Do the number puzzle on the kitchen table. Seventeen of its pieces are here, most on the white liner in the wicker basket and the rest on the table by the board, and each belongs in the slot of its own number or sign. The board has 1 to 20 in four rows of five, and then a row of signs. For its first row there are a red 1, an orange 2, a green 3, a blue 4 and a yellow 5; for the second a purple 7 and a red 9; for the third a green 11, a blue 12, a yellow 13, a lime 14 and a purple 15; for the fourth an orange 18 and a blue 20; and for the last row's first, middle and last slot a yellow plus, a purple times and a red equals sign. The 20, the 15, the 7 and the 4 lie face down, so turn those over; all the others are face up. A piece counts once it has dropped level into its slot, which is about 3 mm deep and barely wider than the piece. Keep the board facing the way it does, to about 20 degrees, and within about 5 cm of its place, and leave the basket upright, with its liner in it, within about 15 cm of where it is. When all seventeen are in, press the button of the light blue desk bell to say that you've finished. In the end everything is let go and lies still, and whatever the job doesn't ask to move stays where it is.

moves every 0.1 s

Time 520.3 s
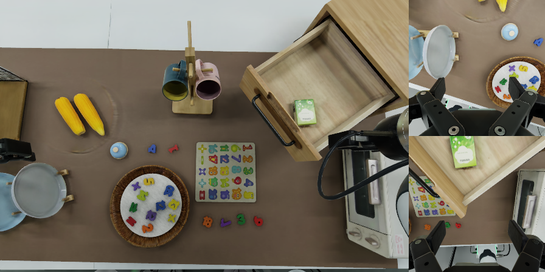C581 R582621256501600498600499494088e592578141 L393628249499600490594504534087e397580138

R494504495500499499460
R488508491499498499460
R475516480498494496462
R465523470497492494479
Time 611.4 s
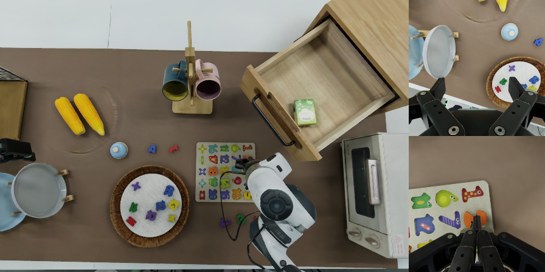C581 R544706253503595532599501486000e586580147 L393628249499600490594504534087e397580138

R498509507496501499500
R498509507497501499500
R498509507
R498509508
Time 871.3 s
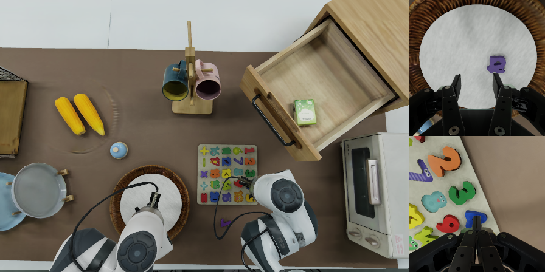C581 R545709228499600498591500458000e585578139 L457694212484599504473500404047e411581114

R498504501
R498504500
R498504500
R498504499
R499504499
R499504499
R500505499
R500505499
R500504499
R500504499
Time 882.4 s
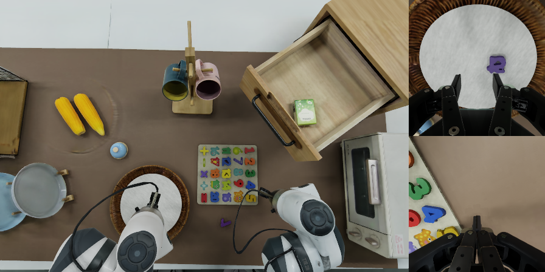C581 R561706220500600501591500458000e590576124 L457694212484599504473500404047e411581114

R503494496
R501496497
R500499499
hold
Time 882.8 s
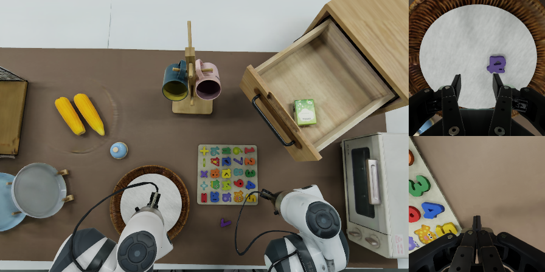C581 R561704219499600501591501458000e591576122 L457694212484599504473500404047e411581114

R499502501
R499502501
R499502501
R499502501
R499502501
R499502501
R499502501
R499502501
R499501501
R499501502
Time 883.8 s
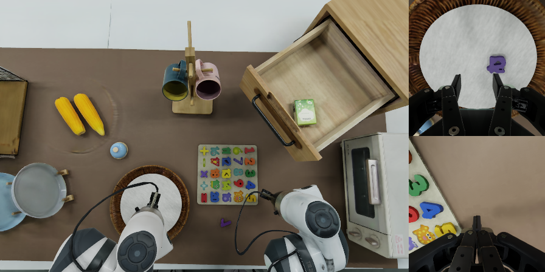C581 R562704219500600500591501458000e591576122 L457694212484599504473500404047e411581114

R499500502
R499499502
R499499502
R499499502
R498491503
R497483504
R483485511
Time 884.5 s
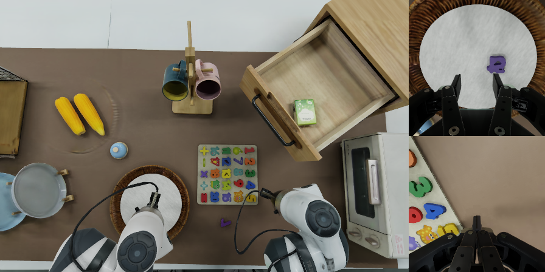C581 R561703220499600501591501458000e591576122 L457694212484599504473500404047e411581114

R471490516
R463501518
R460511518
R465518517497501499500
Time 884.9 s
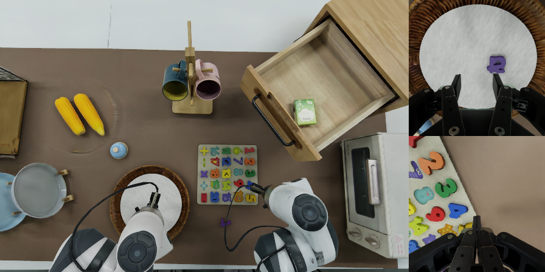C581 R552702225499600502591502459000e589576127 L457694212484599504473500404047e411581114

R470519518
R478517516
R484515514
R490512510
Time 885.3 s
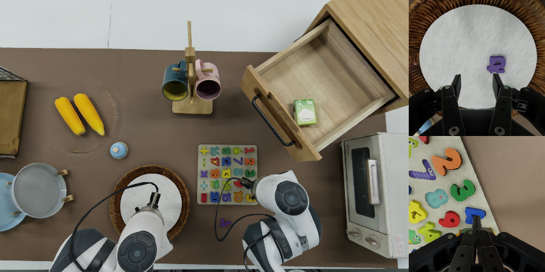C581 R545706228498600499591501458000e586577136 L457694212484599504473500404047e411581114

R495510507
R497507505502501498500
R499506504502501498500
R499504503502500497500
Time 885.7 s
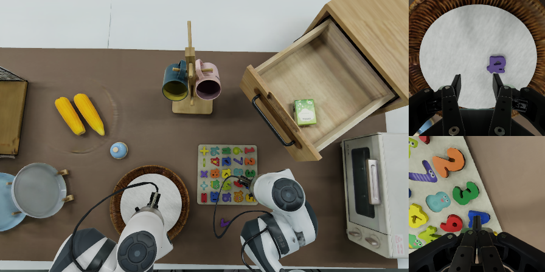C581 R544708229498600498591502458000e585578139 L457694212484599504473500404047e411581114

R500502503502500497500
R499501503502500497500
R500501503502500498500
R500502502502500498500
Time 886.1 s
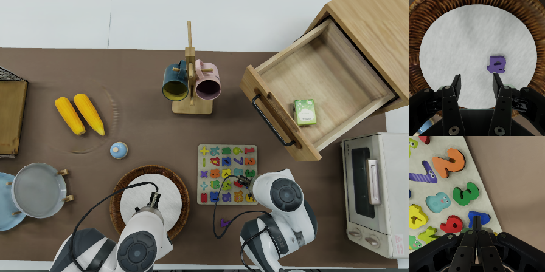C581 R544709229499600499591501458000e585578139 L457694212484599504473500404047e411581114

R500502501
R500503499
R501503498
R502503498
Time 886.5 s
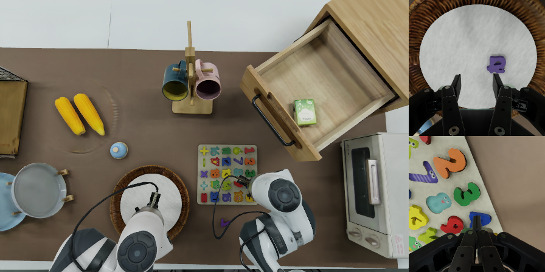C581 R544709229499600499591501458000e585578140 L457694212484599504473500404047e411581114

R502503497
R502503496
R503503495
R503504495
R503504495
R503504495
R503504494
R503504494
R503504494
R503504494
R503504494
R503504494
R503504494
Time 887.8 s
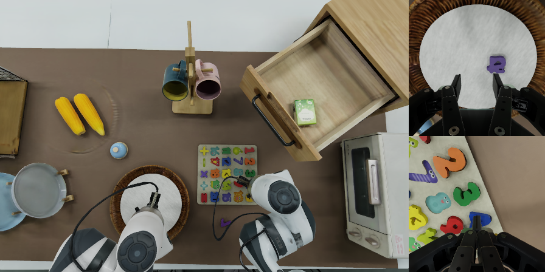C581 R544709229499600501591501458000e585578139 L457694212484599504473500404047e411581114

R503504494
R503504494
R503504494
R503504494
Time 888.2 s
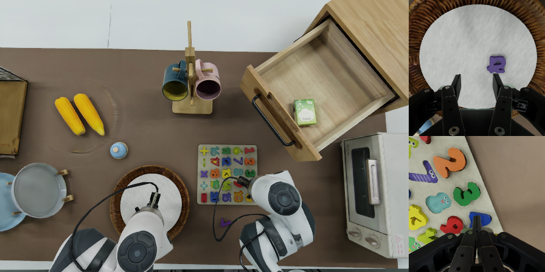C581 R544709229499600501591501458000e585578139 L457694212484599504473500404047e411581114

R503504494
R503504494
R503504494
R503504494
R503504494
R504496494
R505487493
R518483487
R531478481
R539479479
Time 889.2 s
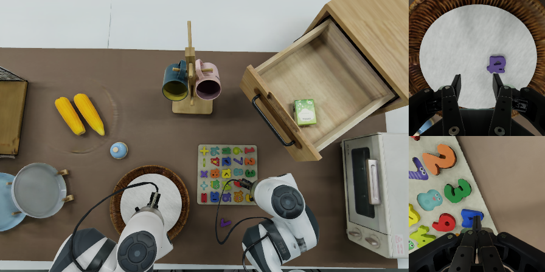C581 R548709226500600501590500457000e586577135 L457694212484599504473500404047e411581114

R543481479
R538484480
R532487482
R523488486
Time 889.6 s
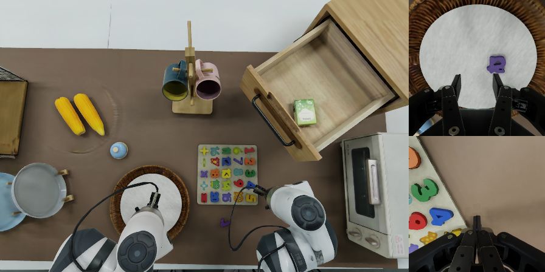C581 R558707221502600501590499457000e589576128 L457694212484599504473500404047e411581114

R516488490
R509488494
R505489497
R503489499
